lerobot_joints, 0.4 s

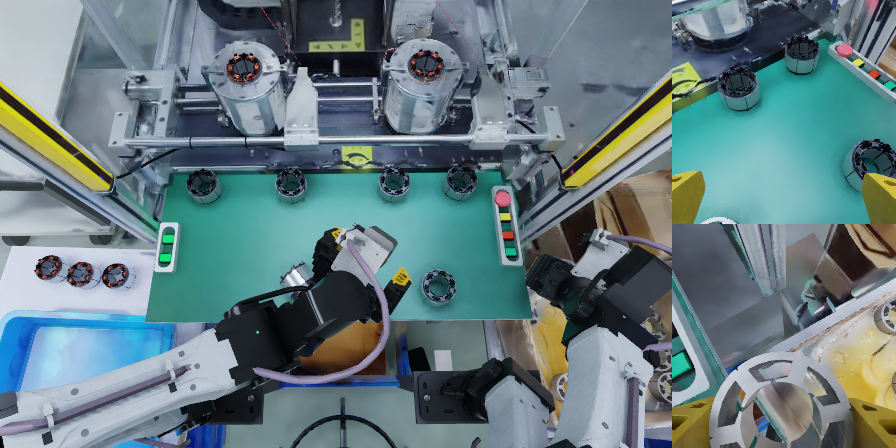R joints -44 57 22 -23 -7 -13, 187 -381 268, 47 -27 -84, -49 -87 0, 59. L joints -64 68 30 5 -20 -16, 204 -54 358, 66 -56 -50, -62 -78 5, 83. Camera 45 -3 944, 34 1 -94, -1 -100 -1
{"right_j1.pos": -44.4, "right_j2.pos": 56.7, "right_j3.pos": 22.1, "right_j4.pos": -23.3, "right_j5.pos": -7.0, "right_j6.pos": -12.5, "right_grip.pos": 63, "left_j1.pos": -64.4, "left_j2.pos": 67.9, "left_j3.pos": 30.2, "left_j4.pos": 4.7, "left_j5.pos": -20.4, "left_j6.pos": -16.2, "left_grip.pos": 89}

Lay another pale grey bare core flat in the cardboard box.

{"right_j1.pos": -61.5, "right_j2.pos": 72.3, "right_j3.pos": 19.4, "right_j4.pos": -8.7, "right_j5.pos": -19.1, "right_j6.pos": -30.9, "right_grip.pos": 20, "left_j1.pos": -71.6, "left_j2.pos": 74.8, "left_j3.pos": 25.9, "left_j4.pos": 15.8, "left_j5.pos": -24.3, "left_j6.pos": -16.1, "left_grip.pos": 90}
